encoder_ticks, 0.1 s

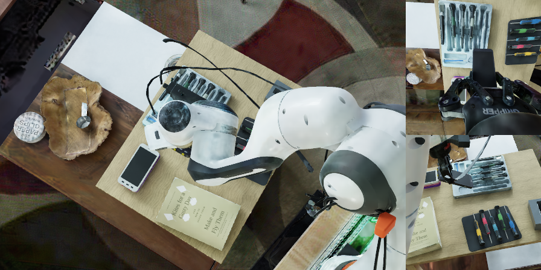R joints -39 36 39 -121 -47 143 -68, 564 2 344, 2 -9 -100, -98 -21 0, 67. Camera 331 192 1643, 16 -17 -97, -74 -68 0
1604,2456,2496,670,1508,3676,1269,67

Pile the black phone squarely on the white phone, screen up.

1719,2445,2440,694,1444,3636,1389,27
